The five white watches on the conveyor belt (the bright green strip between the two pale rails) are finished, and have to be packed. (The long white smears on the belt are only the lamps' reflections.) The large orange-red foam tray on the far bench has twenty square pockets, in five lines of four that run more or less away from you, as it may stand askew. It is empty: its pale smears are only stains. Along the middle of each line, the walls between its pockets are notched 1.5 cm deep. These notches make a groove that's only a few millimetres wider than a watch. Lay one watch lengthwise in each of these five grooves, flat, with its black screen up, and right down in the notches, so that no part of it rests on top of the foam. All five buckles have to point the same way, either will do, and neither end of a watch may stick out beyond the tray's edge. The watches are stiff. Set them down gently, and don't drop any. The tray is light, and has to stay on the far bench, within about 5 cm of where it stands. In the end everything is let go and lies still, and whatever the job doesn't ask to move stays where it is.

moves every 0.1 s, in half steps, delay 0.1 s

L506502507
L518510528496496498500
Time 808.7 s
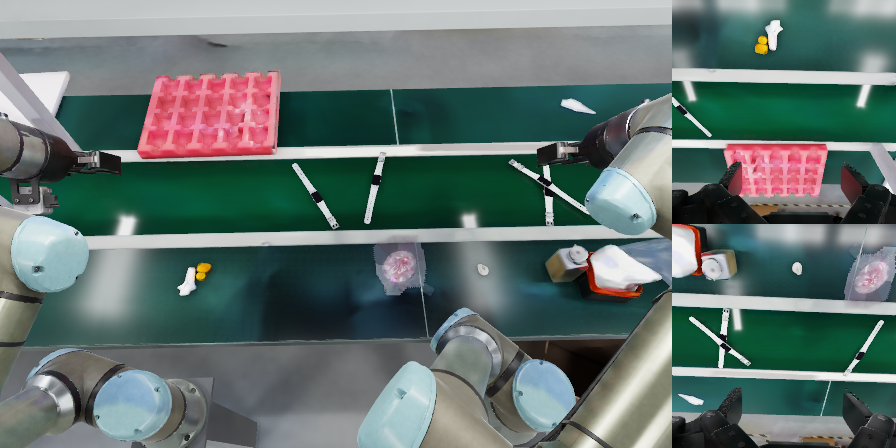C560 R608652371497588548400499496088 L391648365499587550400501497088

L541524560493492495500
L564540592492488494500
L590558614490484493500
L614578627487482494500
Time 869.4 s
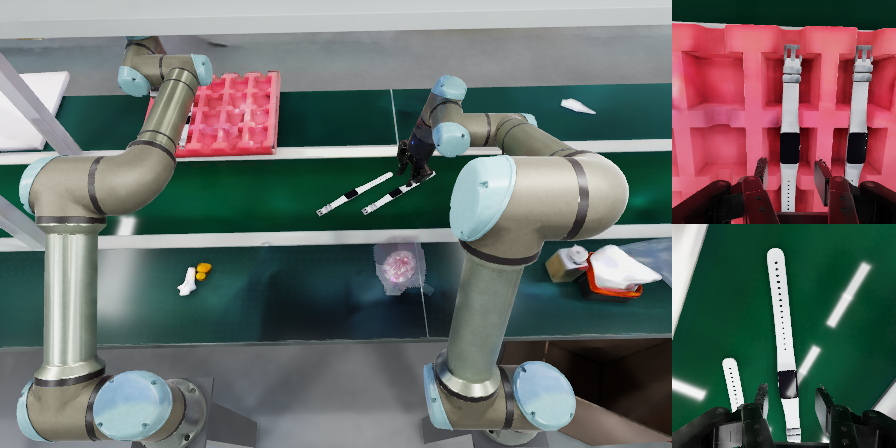C560 R552742427479597489541499409045 L375736496499599514400500496046

R604504526499560493500
R619504527501568494500
R629504524501574494500
R640504520501578494500
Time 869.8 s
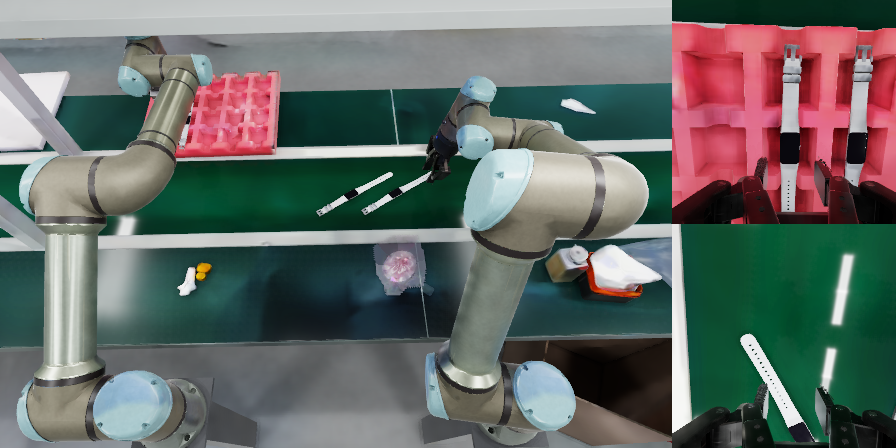C560 R572742432480598497503498400045 L375736496499599514400500496046

R647504514500582496500
R654502509500584496500
R656502503502586496500
R656500494502588496500
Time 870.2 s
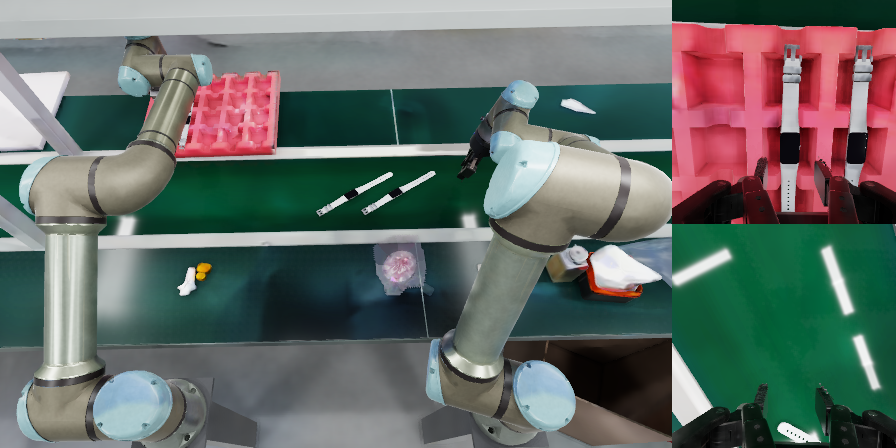C560 R598743435484599507452499412045 L375736496499599514400500496046

R654500487503588499500
R650500481503586499500
R645500474504582500500
R637498471504578500500
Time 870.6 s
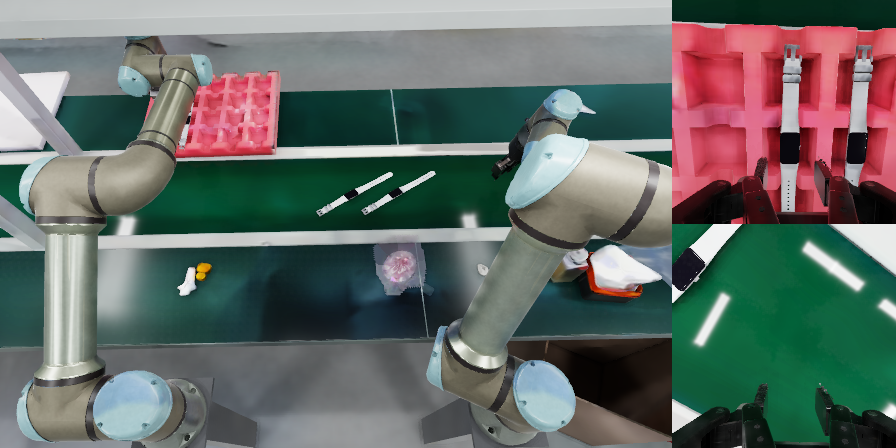C560 R626743433492598516413501451045 L375736496499599514400500496046

R626496466505572502500
R616498466505566502500
R601498464505558502500
R586498468504550500500
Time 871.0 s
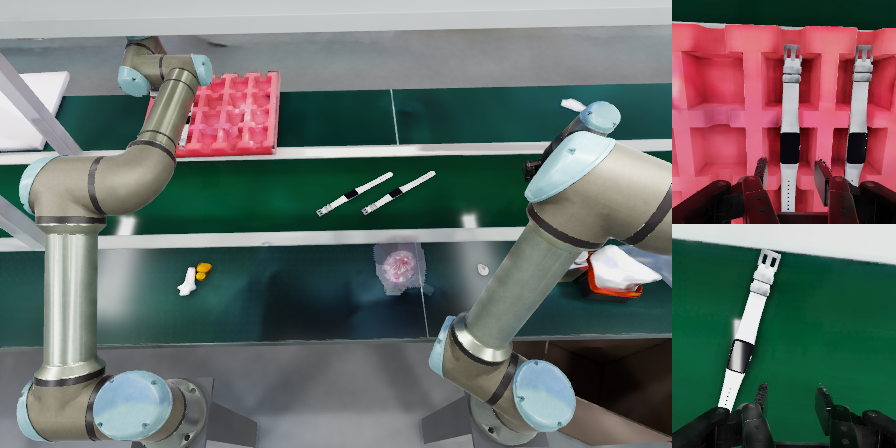C560 R649742428499598521400501494045 L375736496499599514400500496046

R569498472504542500500
R551498479504530502500
R531500485502518501500
R512500492500508500500
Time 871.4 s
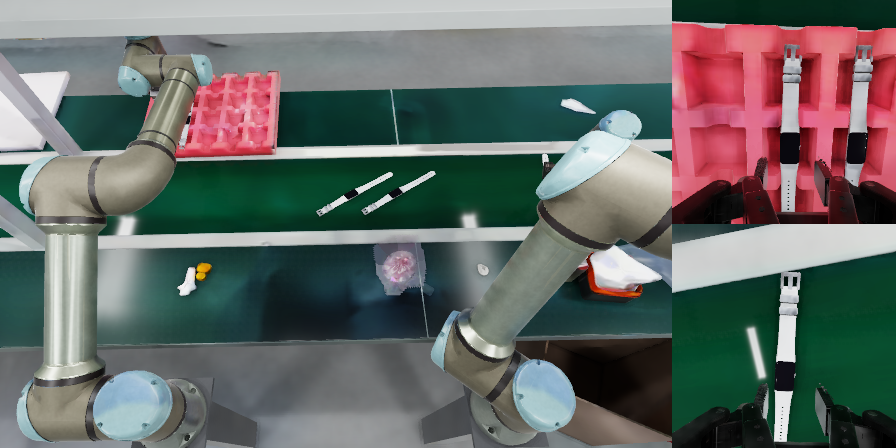C560 R661742424504597524402500518045 L375736496499599514400500496046

R504500495
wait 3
R500510504
R501516512
R502524516
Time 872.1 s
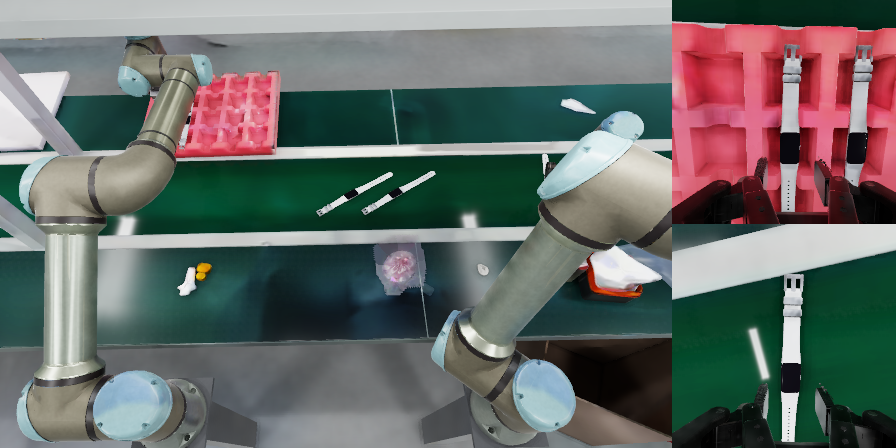C560 R662743423505597523402500521045 L375736496499599514400500496046

R502524514
R500528511
R500528509
R499530506
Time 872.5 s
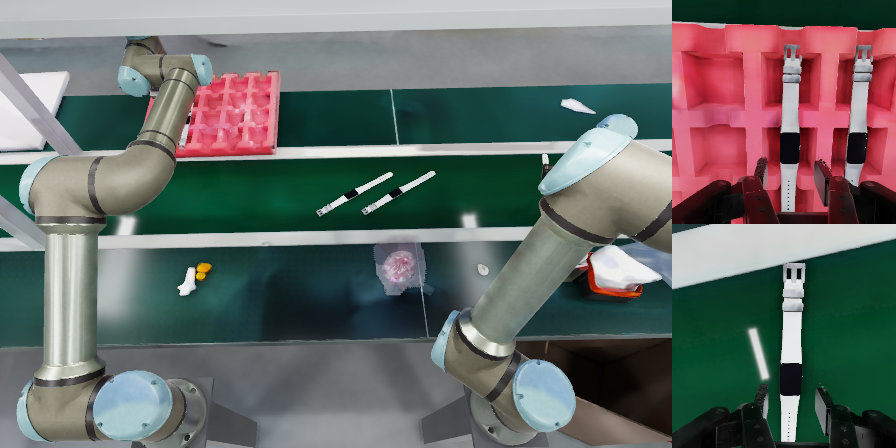C560 R662747425505597523402500521045 L375736496499599514400500496046

R501530503
R499528502
R498526499
R498522499
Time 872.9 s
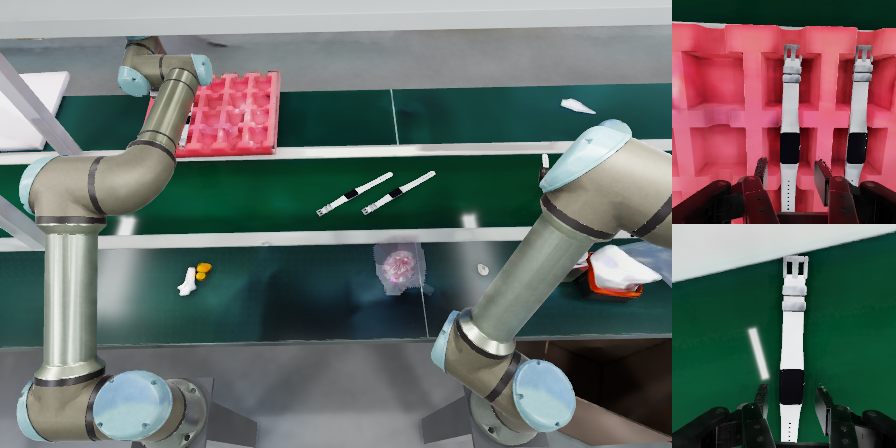C560 R662752426505597523402500521045 L375736496499599514400500496046

R498518499
R500514500
R500510500
R500508500
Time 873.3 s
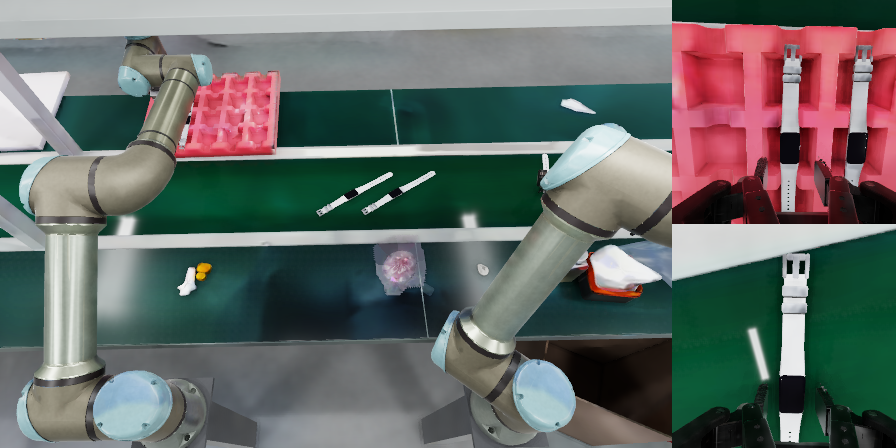C560 R662754426505597523402500521045 L375736496499599514400500496046

R500506500
R498504499
hold
R500502500502500501460
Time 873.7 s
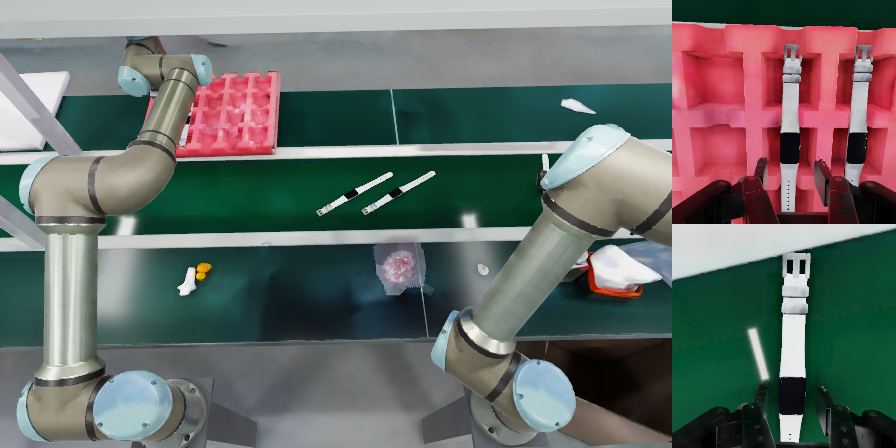C560 R662755426505597523402500521045 L375736496499599514400500496046

R500502500502500501460
R500502500500500500460
R500502500500500500470
R500500500500500500478
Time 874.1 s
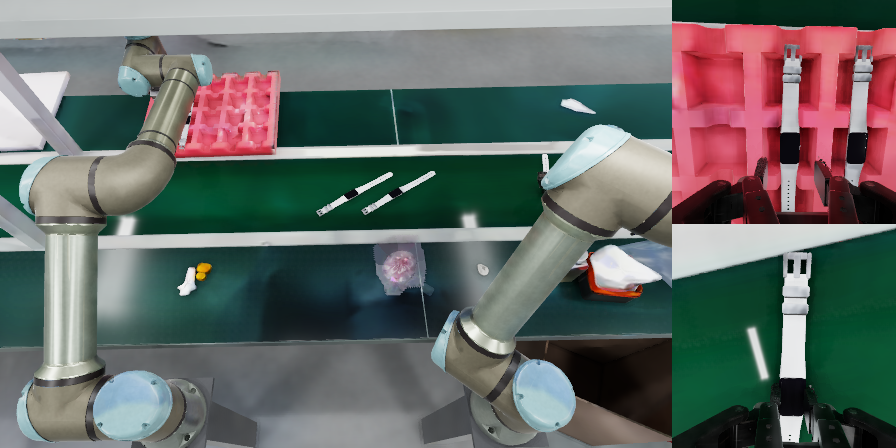C560 R662755426505597524402500521023 L375736496499599514400500496046

R500500500500500500478
R501500498500500500478
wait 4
R500488500
R500478500
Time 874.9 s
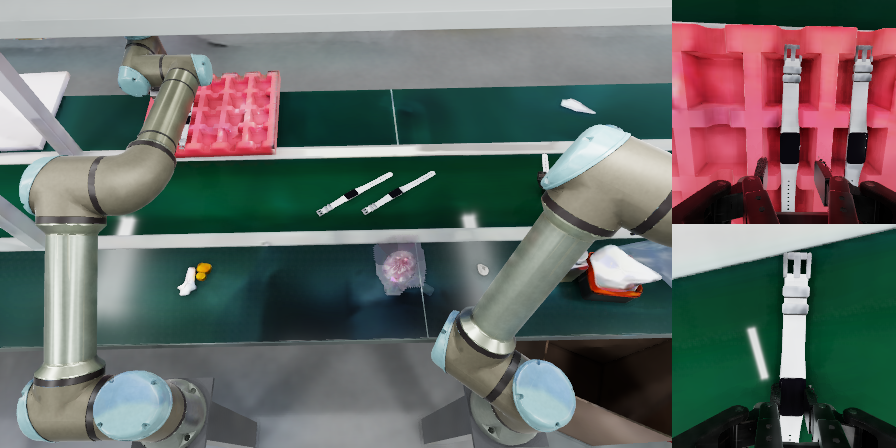C560 R662755426505597524402500521023 L375736496499599514400500496046

R502468501
R503464503
R501464503
R501464503
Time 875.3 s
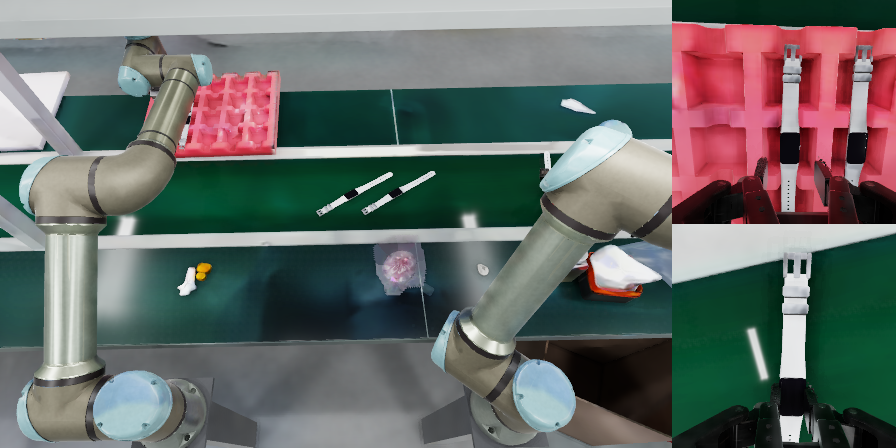C560 R662750426505597524402500521023 L375736496499599514400500496046

R501464503
R503464503
R501476503
R501486503
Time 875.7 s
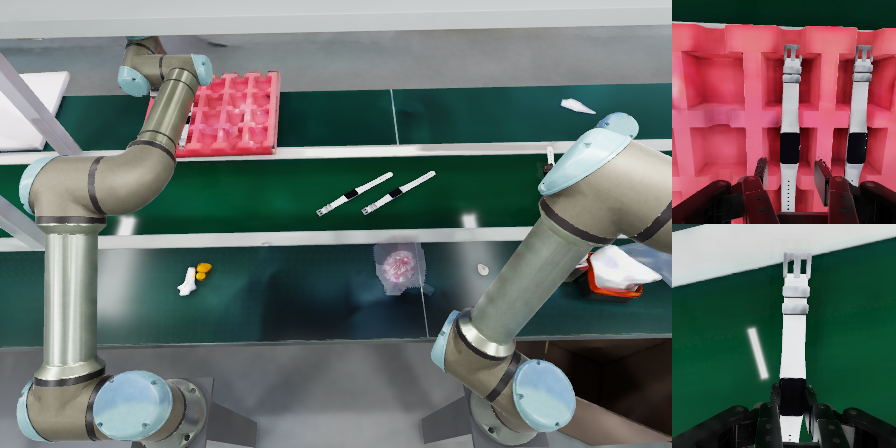C560 R662745426505597524402500521023 L375736496499599514400500496046

R501494503
R501494503
R501496503
R501496503
R502496501
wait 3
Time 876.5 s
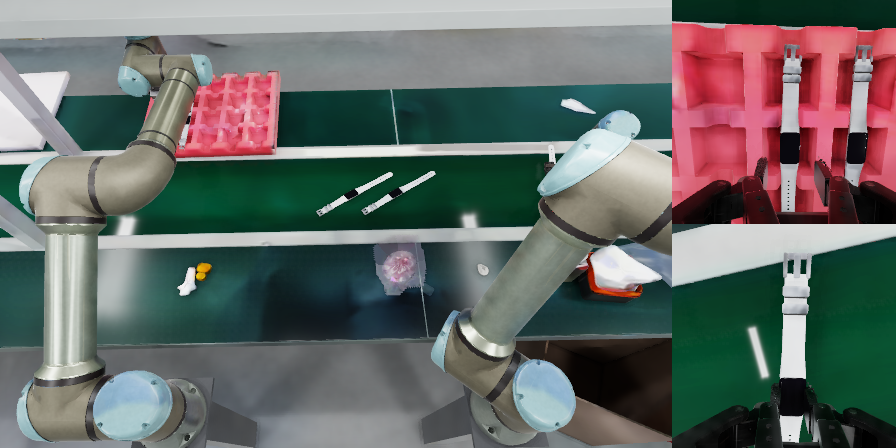C560 R662744426505597524402500521023 L375736496499599514400500496046

hold
R495500502
R478500506499504502490
R451502511497508501490
R421502515497514503490
R399504516495518502490
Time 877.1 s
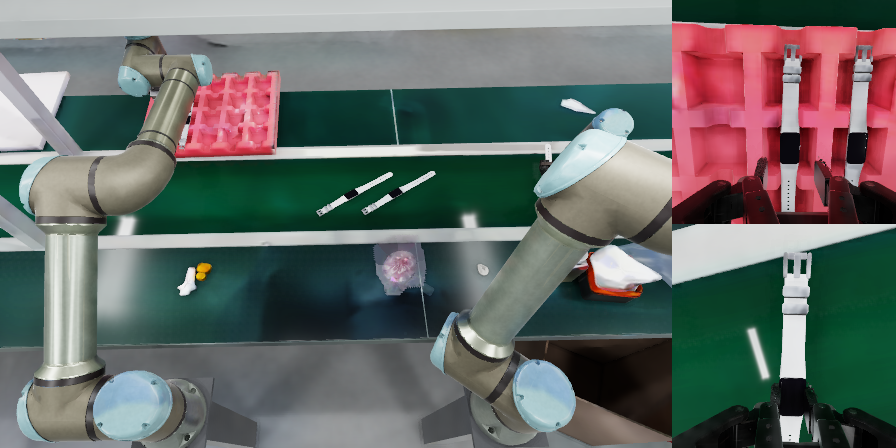C560 R657744427505597523403500524023 L375736496499599514400500496046

R382504516497522503490
R367506514496524500490
R358504509497526501490
R353504505497526501490
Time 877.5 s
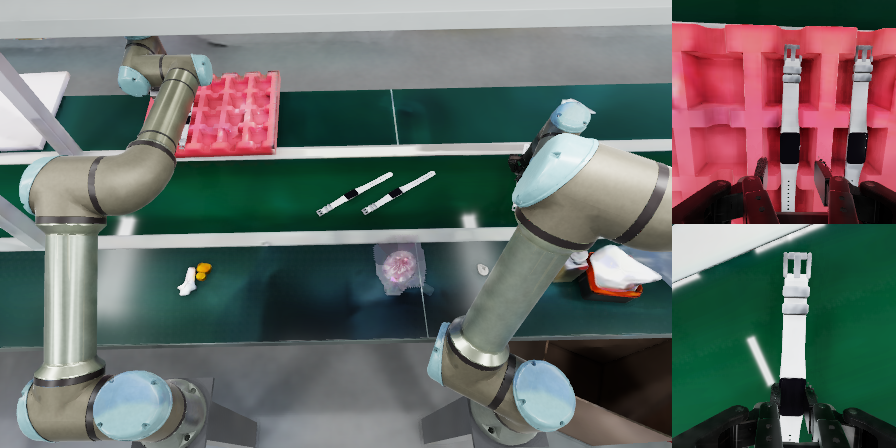C560 R635744430508598520407499538023 L375736496499599514400500496046

R353502496498528499490
R354502490499528497490
R359502483499526497490
R368502481501524498490
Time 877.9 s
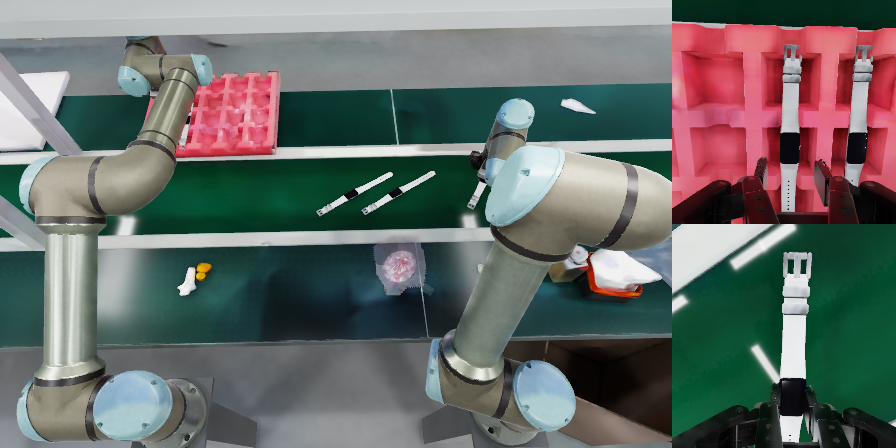C560 R609744430512598518416500554023 L375736496499599514400500496046

R381502478503522499490
R397500476503520499490
R416500478503516499490
R436500481501512498490
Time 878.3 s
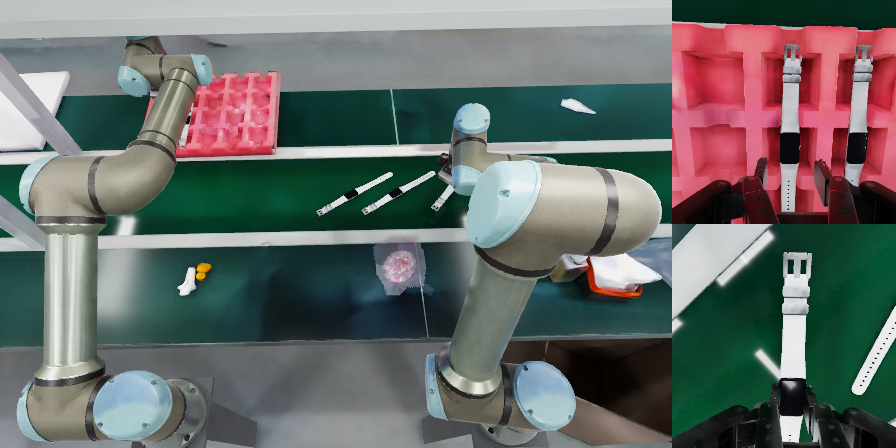C560 R588744427515597518424500565023 L375736496499599514400500496046

R460502487501508498490
R482502492
R495502496
R499502497
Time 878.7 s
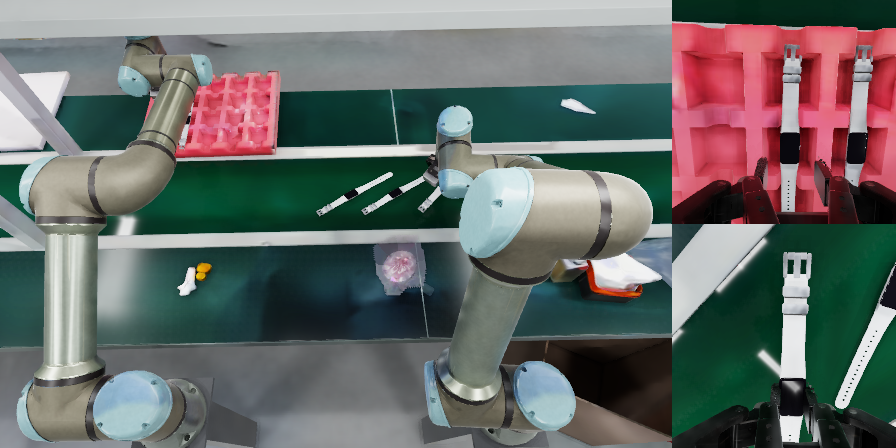C560 R582744425517597518427500568023 L375736496499599514400500496046

R499502497
R499502497
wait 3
R501512498
R501524498
R501534498
R501536498
R500532500
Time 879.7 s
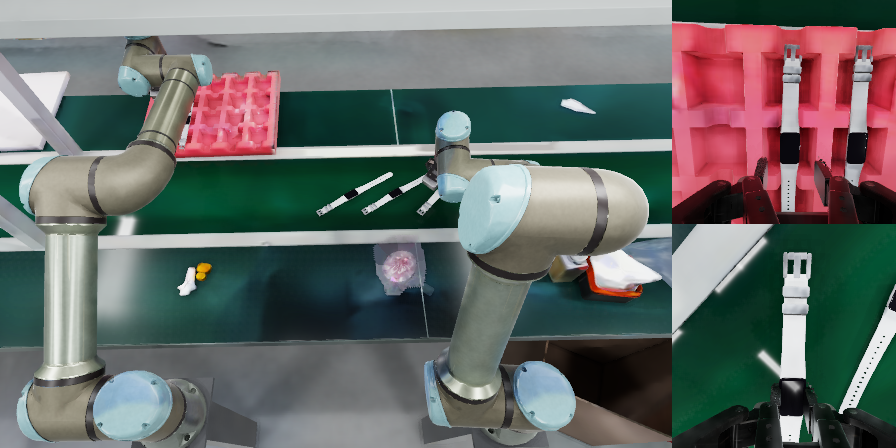C560 R581748425517597518427500568023 L375736496499599514400500496046

R500528500
R500522500
R500518500
R500512500
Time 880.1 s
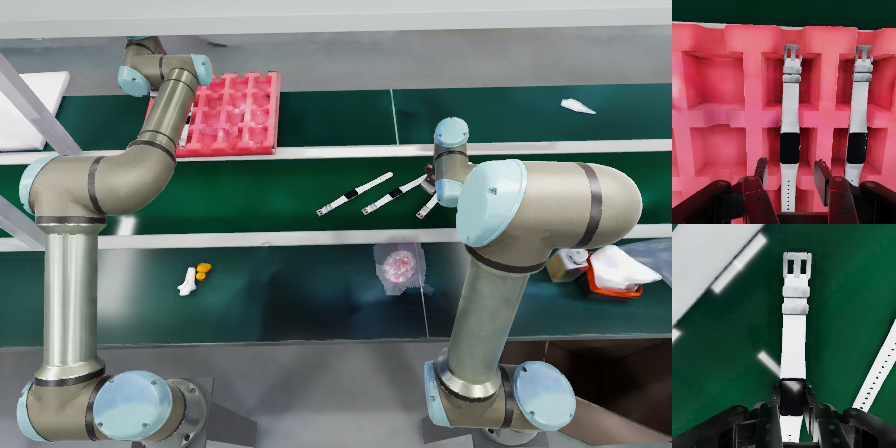C560 R581752425517597518427500568023 L375736496499599514400500496046

R500510500
R500508500
R500506500
R500504500501500498514
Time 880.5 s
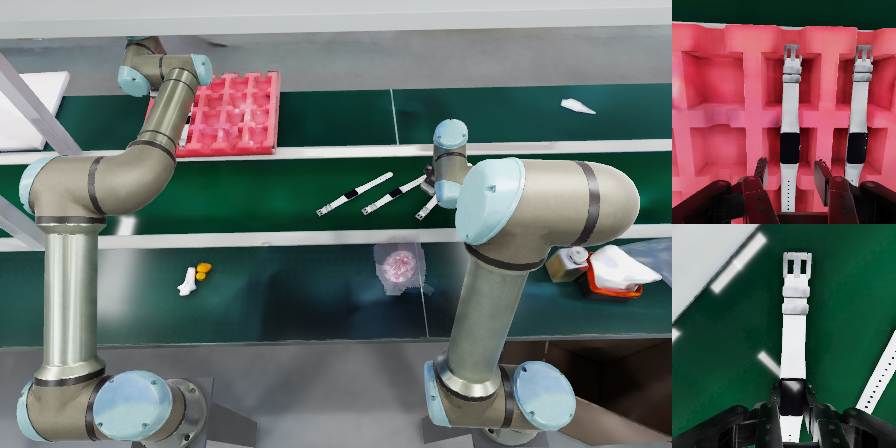C560 R581753425517597518427500568023 L375736496499599514400500496046

R500504500501500498509
R500504500500500500509
hold
hold
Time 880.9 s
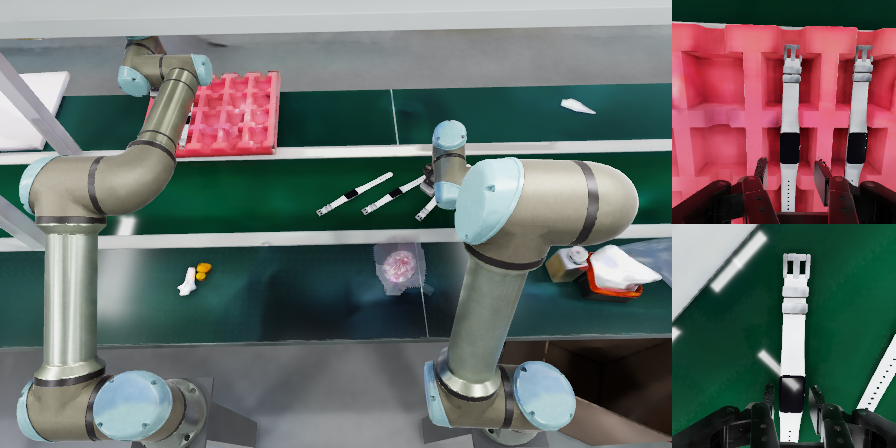C560 R581754425517597518427500568032 L375736496499599514400500496046

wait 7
R500488500
R500478500
R500470500
R500468500
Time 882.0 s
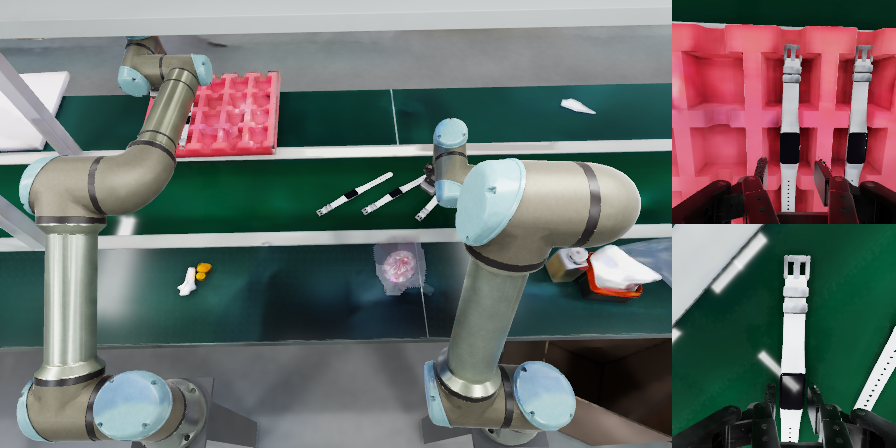C560 R581752425517597518427500568031 L375736496499599514400500496046

R500468500
R500468500
R500470500
R500470500
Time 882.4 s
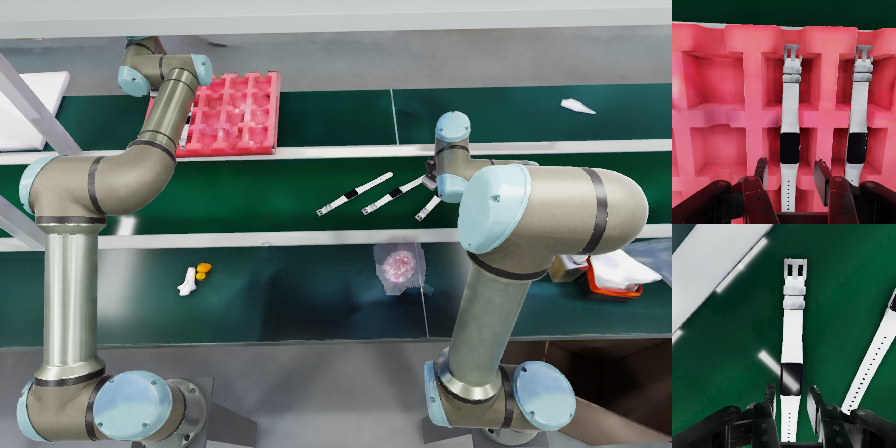C560 R581747425517597518427500568031 L375736496499599514400500496046

R500468500502500501514
R500468500502500501514
R500478500500500500513
R500490500
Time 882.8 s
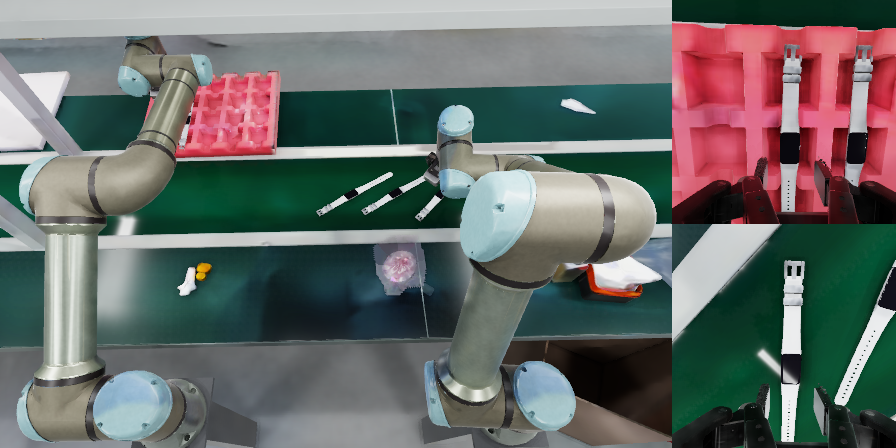C560 R582742425517597518427500568044 L375736496499599514400500496046

hold
hold
hold
R521494518
R582480567
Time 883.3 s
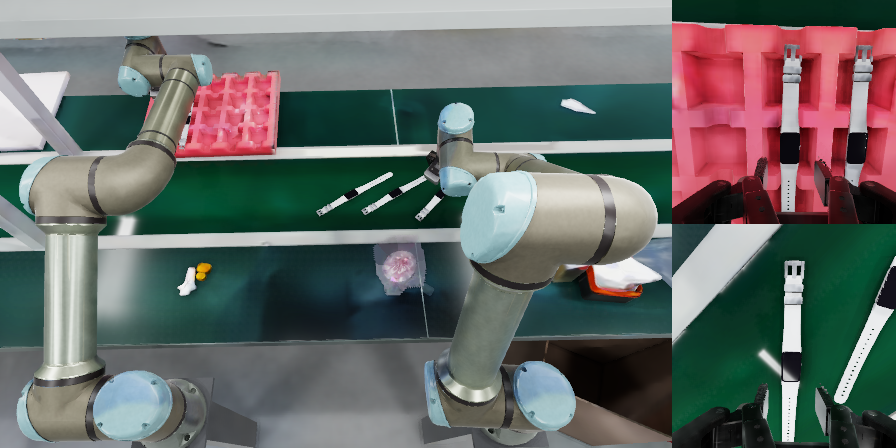C560 R582741425517597518427500568045 L375736496499599514400500496046

R667464622
R743452649
R775448635
R761454598
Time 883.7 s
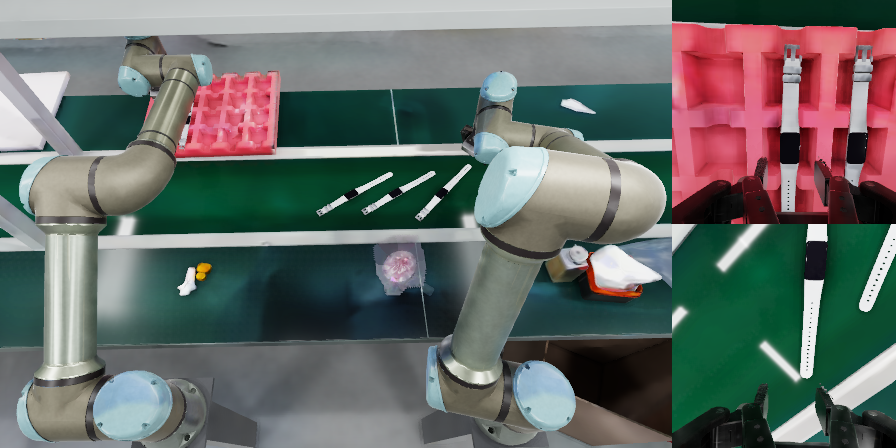C560 R614734446517597518427500568045 L375736496499599514400500496046

R684470555
R587488521
R520500504
hold
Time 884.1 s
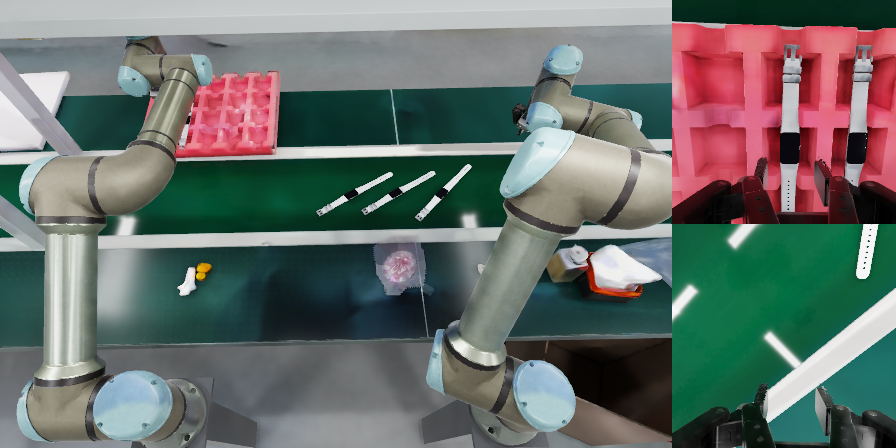C560 R644728456517597518427500568045 L375736496499599514400500496046

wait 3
L515500500
L558502502502510501500
L623502499504520500500
L688502491507534499500
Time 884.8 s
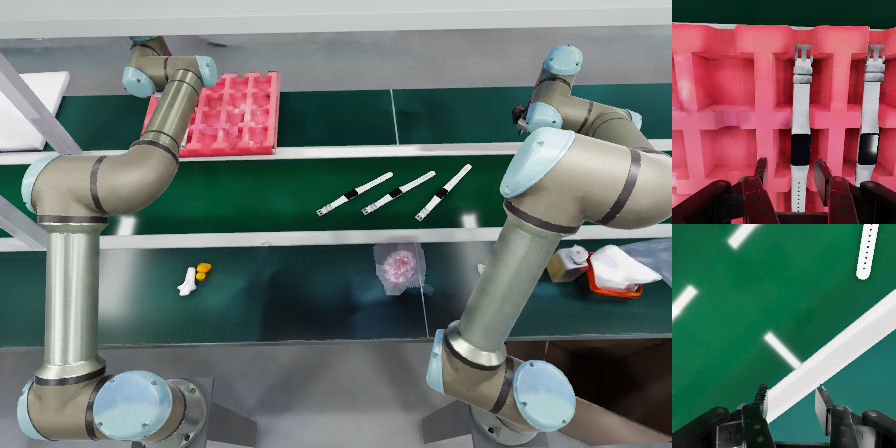C560 R643728456517597518427500568045 L382737496499599514400500499046

L738504472509542495500
L775506447509550495500
L795506416511554494500
L691502438508536497500
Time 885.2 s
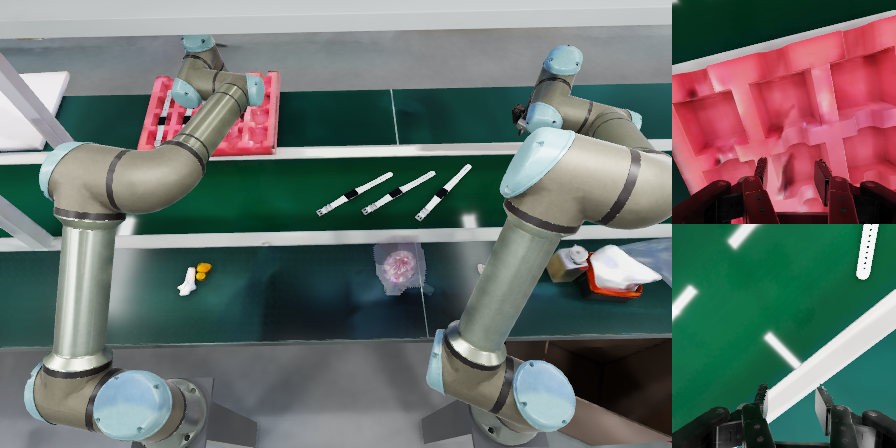C560 R643728456517597518427500568045 L426738490506598519404501527046

L688502415508536497500
L709506383509544495500
L684504395506538496500
L663502384507538494500
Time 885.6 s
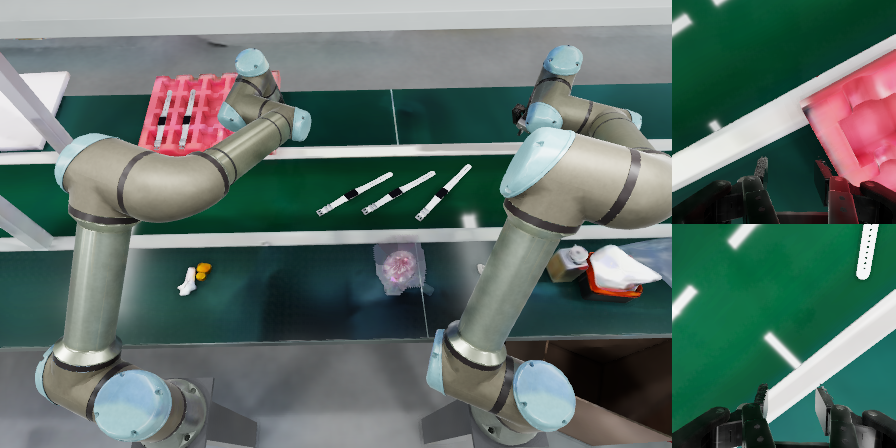C560 R643728456517597518427500568045 L465740472514597521414501551046

L667506359509540495500
L705510302510554491500
L661504318510548493500
L622502337507540494500
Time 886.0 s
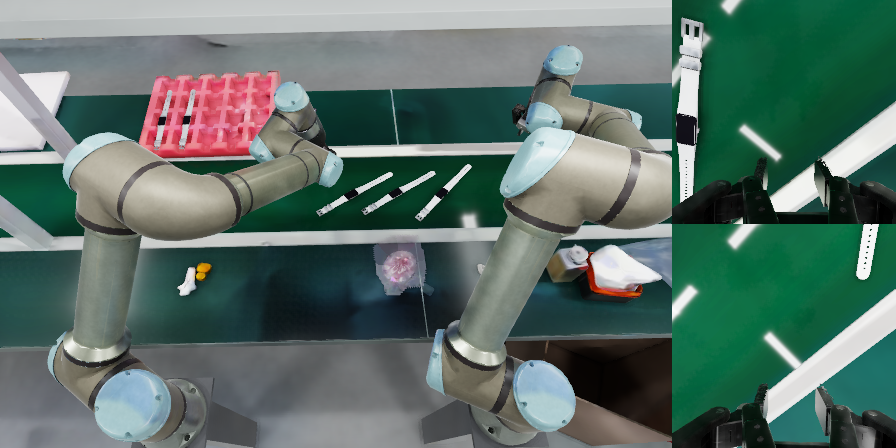C560 R643728456517597518427500568045 L496742444524595521431501573046

L586502374506530496500
L550500421503518497500
L522498466501508498500
L506496492
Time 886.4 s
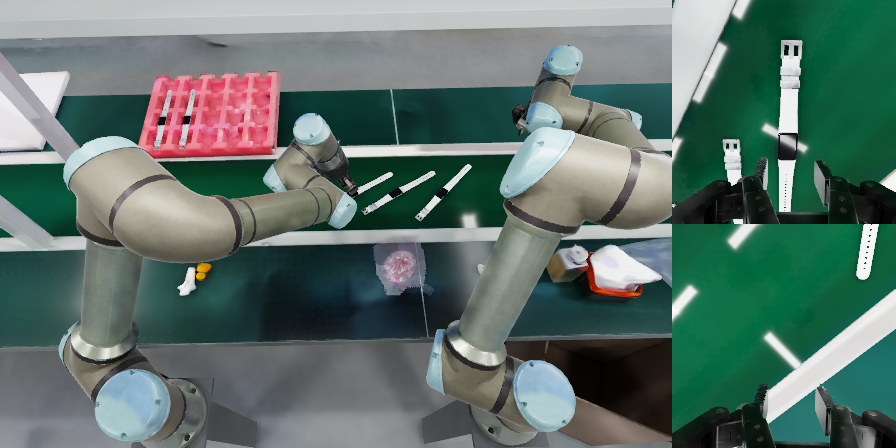C560 R643728456517597518427500568045 L510742423529594519445500583046

hold
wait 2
L504506506
L507514510
L508524512
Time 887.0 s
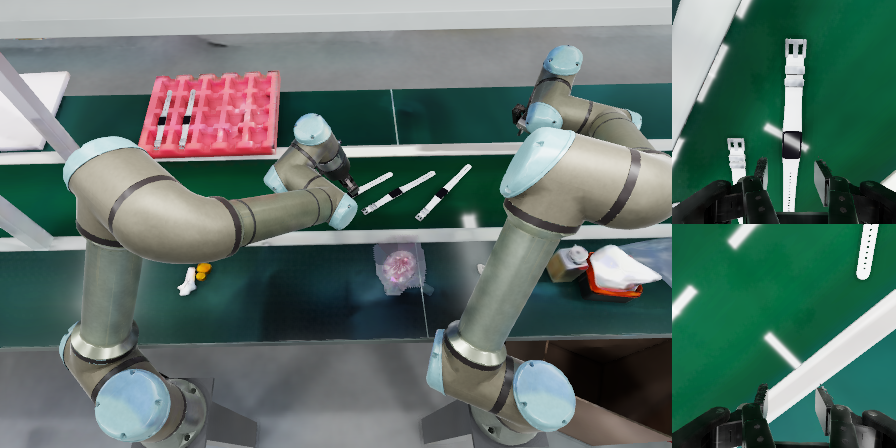C560 R643728456517597518427500568045 L511742423530594519445500584046

L506528511
L505530509
L504530506499500502500
L501530503
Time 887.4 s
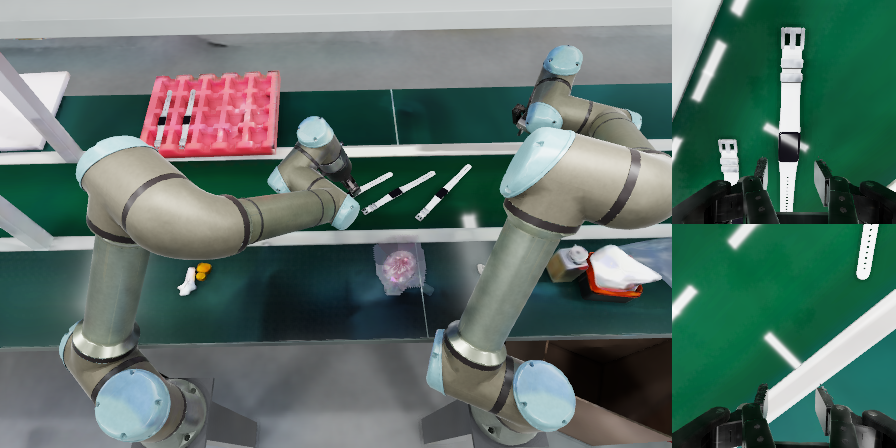C560 R643728456517597518427500568045 L512747425530594519445500584046

L502530501
L500530500
L499530497
L498524499
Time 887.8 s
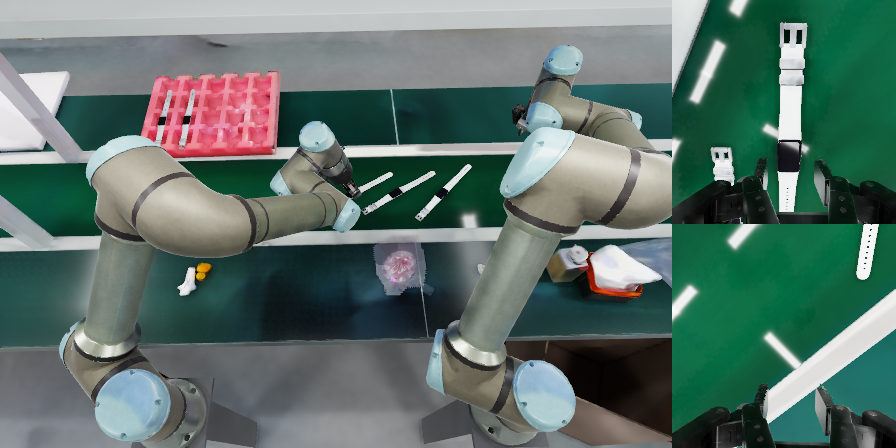C560 R643728456517597518427500568045 L513751425529594519445500584046

L498520499
L498514499
L500510500
L498508499
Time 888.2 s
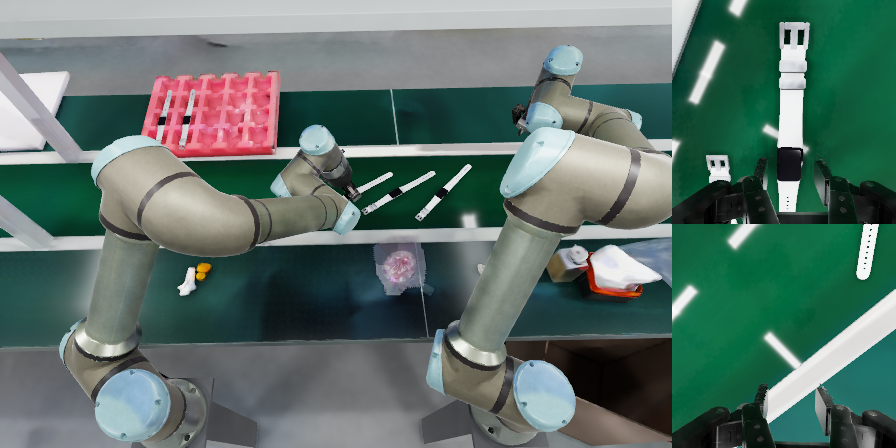C560 R643728456517597518427500568045 L513754425529594519445500584046

L498508499
L500506500
L498506499
L498504499499500502460
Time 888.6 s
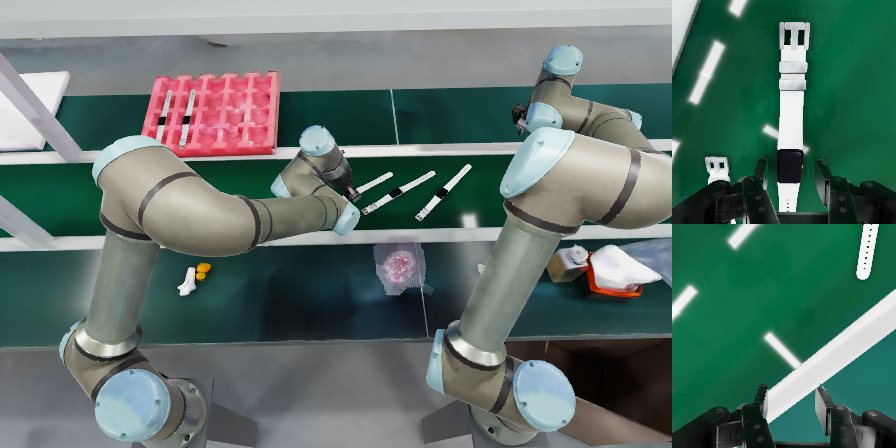C560 R643728456517597518427500568045 L512755425529594519445500584046

L500502500500500500460
L500500500500500500460
L502500501500500500473
L499502497500500500478
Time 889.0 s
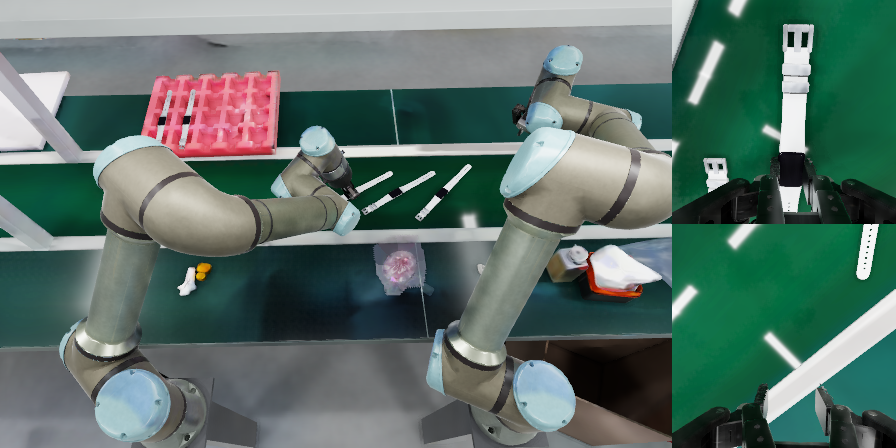C560 R643728456517597518427500568045 L512755425529594519445500584023

L501500498500500500478
L501500498500500500478
hold
hold
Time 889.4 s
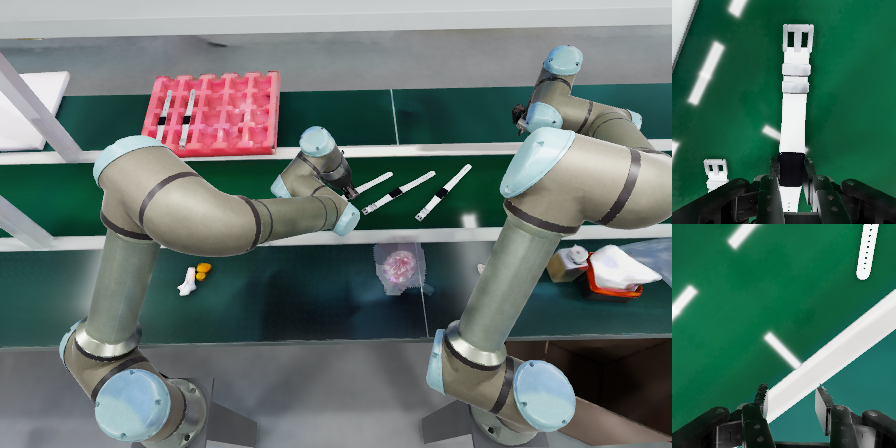C560 R643728456517597518427500568045 L512755425529594519445500584023

hold
hold
L500488500
L500478500
L502466501
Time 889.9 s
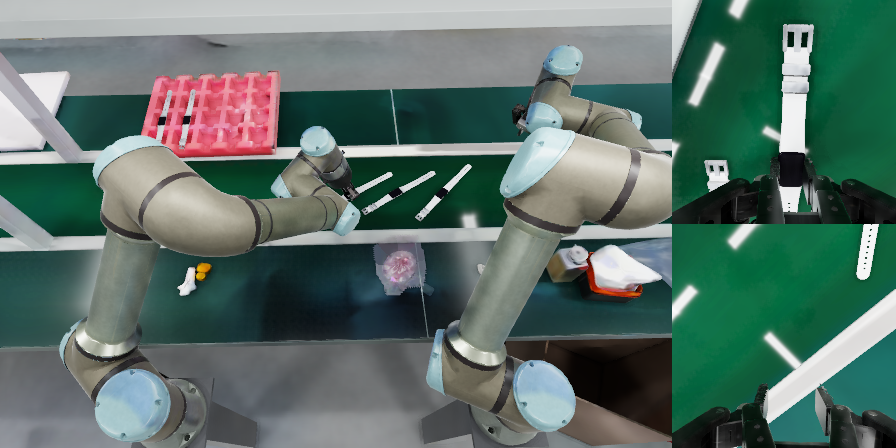C560 R643728456517597518427500568045 L512754425528594518445500584023

L501464503
L501464503
L501466503
L501464503
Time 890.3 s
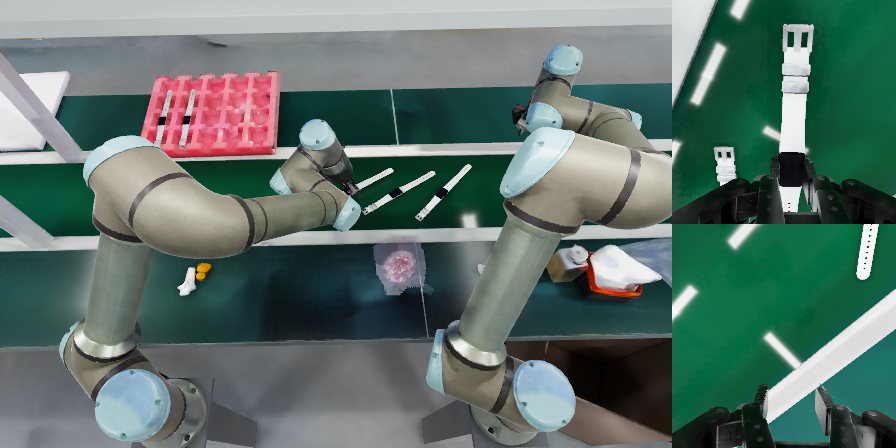C560 R643728456517597518427500568045 L512749425528594518445500584023

L501464503
L501474503
L501488503
L501496503
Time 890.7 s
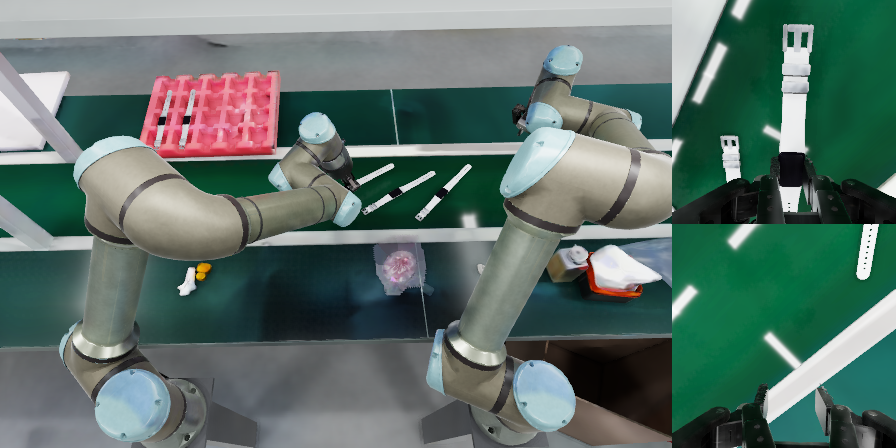C560 R643728456517597518427500568045 L512744425528594518445500584023

L501496503
L499496502
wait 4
L483498523500494500490
L435494587500476500490
L361492672499450502490
